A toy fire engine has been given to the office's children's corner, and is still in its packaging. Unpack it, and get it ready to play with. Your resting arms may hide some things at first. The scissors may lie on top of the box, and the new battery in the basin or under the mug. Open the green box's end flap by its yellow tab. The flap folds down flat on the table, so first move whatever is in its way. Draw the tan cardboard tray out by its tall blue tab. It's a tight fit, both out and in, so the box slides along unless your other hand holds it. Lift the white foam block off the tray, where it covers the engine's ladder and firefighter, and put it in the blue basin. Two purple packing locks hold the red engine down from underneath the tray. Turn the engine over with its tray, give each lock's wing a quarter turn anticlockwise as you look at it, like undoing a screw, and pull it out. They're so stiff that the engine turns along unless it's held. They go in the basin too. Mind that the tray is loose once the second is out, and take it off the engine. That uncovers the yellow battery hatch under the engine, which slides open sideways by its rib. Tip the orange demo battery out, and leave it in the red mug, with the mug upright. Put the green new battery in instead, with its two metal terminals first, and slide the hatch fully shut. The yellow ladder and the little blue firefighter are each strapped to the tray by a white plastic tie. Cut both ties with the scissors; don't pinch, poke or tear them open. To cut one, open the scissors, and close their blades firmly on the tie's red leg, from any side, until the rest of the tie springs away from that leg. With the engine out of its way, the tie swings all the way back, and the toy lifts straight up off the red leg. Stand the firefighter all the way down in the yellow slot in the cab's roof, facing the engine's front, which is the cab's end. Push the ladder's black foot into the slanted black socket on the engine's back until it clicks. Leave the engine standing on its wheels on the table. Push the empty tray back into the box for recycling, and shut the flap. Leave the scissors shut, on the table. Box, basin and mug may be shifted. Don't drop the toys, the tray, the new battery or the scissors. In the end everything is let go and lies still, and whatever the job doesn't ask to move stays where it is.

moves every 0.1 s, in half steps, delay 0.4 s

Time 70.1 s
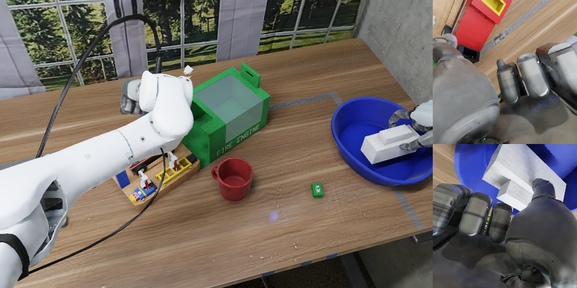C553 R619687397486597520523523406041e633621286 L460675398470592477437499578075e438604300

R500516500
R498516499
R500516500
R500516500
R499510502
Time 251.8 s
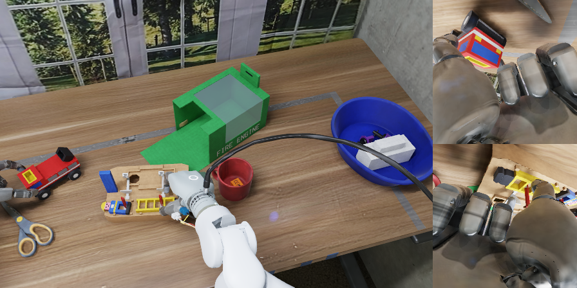C553 R472697358468594513488509401036e573662270 L385698371546585526438510578073e413633256

R508530486493500496500 L501498504e501502496
R510530488493500496500 L498494506e498502493
R510528488493500496500 L496492505
R510528486493500496500 L495492503e498502493
R510528488493500496500 L493490502e499504491
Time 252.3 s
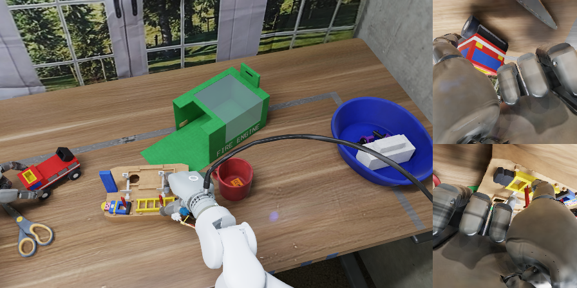C553 R472697358468594513488510401036e573662270 L386701372547585526438510578073e414632258

R510528488493500496500 L495492503
R510528488493500496500 L495494503
R510528488495500496500 L497494503
R510528488495500496500 L497494503
R510528488495500496500 L496490505
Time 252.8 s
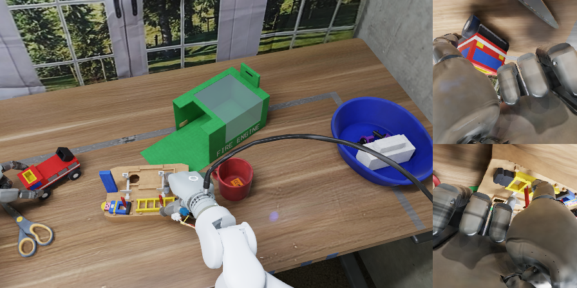C553 R472698358468594513488509401036e573662270 L386701372546585526438510578073e414632258

R510528488493500496500 L496490505
R510528488493500496500 L497492503
R510528488493500496500 L495492503
R510528488495500496500 L495494503
R510528488495500496500 L495494503
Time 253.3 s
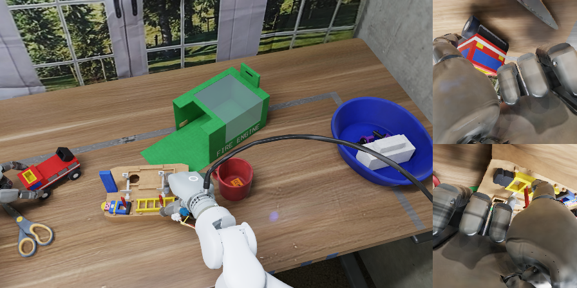C553 R472698358468594513488509401036e573662270 L386701372546585526438510578073e414632258

R510528488493500496500 L496492505
R510526488493500496500 L498490506
R510526488493500496500 L496490505
R510526488495500496500 L497492503
R510526488495500496500 L495494503
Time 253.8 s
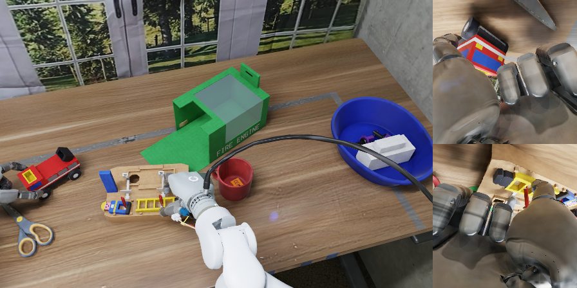C553 R472698358468594513488509401036e573662270 L386701372546585526438510578073e414632258

R510526488495500496500 L497492503
R510526488495500496500 L496492505e498502493
R510526488495500496500 L497492503
R510526488493500496500 L495494503
R510526488493500496500 L495492503
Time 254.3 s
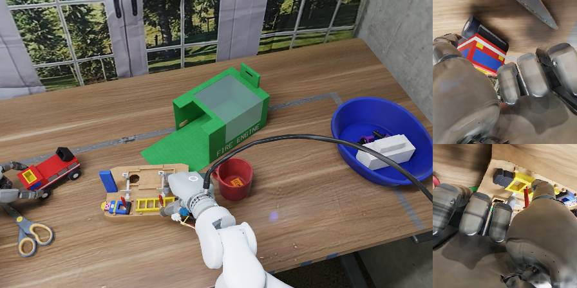C553 R472698358468594513488509401036e573662270 L386701372546585526438510578073e414632258

R510526488495500496500 L495492503
R510526488495500496500 L495492503
R510526488495500496500 L495492503
R510526488495500496500 L495492503
R506518494 L493490504500498500460
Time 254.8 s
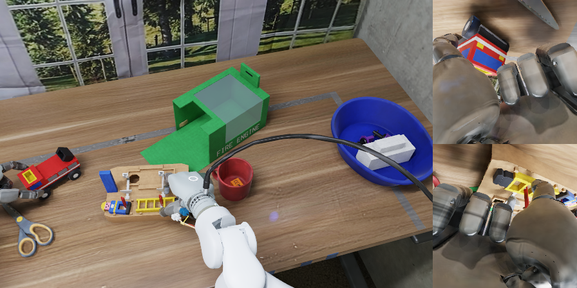C553 R472698358468594512488509401036e573662270 L387701372547585526438510578073e414632258

R504510495497500497500 L491490503500498500460
R503506497 L491490501502500501460
R503502497498500499500 L491492501502500501460
R505496497 L493492504502498501460
R505494497 L496492505502498501460e500502494
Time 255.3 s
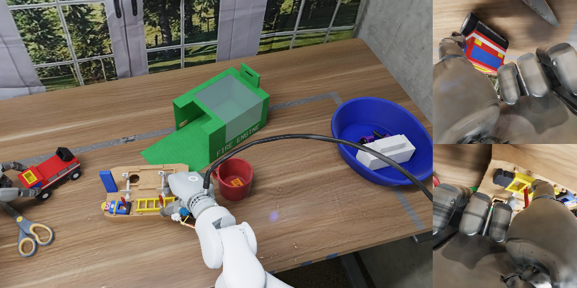C553 R472698358468594512488509401036e573662270 L386700373547585525438511578052e414632258

R509494497 L497492503
R512498493497500497500 L496492501
R513500491 L495492503
R506498495 L495492503
L495492503
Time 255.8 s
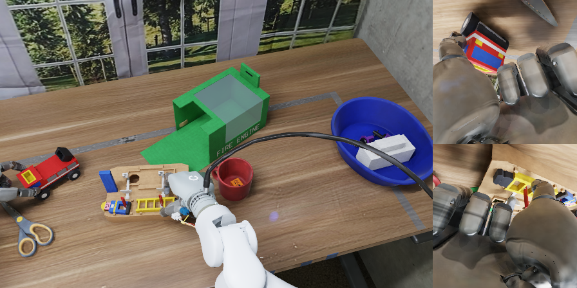C553 R472697358468594511488508401036e573662271 L386700373546585526438510578052e414632258

L495492503
L495492503
L495492503
L495492503
L495494503
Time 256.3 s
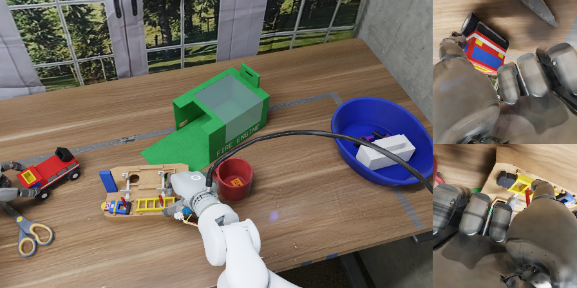C553 R474697357469595510489507401036e574662271 L386700373546585526438510578052e414632258

L497494503
L497494503
L499494504
L499494504
L499494504
L498496501
L498496501
L498496501
L498496501
L498496501
R499508504 L498496501
R498512508500498500500 L499496502
R498512506
R500510506
R501514504
R501512502
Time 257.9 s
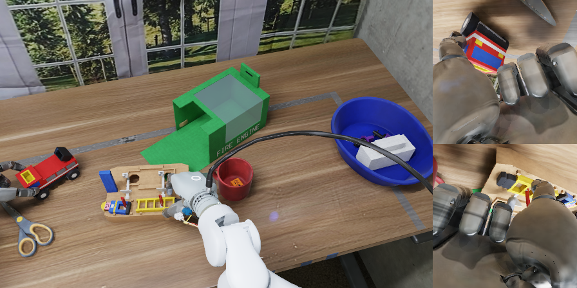C553 R474697357469595510489507401036e575662271 L385700373546585526438510578052e413632258

R502514501
R500518500
R502518499
R503518497
R504516495
